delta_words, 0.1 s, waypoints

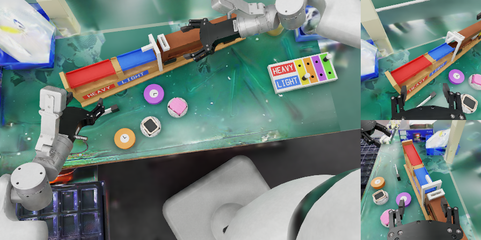R 21 754 380, -90 42 -9, -9 0 100, 70. L -236 753 222, 16 53 83, 98 0 -20, 70. Camera 948, 0 97 22, 100 0 0

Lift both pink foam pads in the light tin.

R right 0 tipaway 0 open 1 L down 1 tipaway 0 open 1
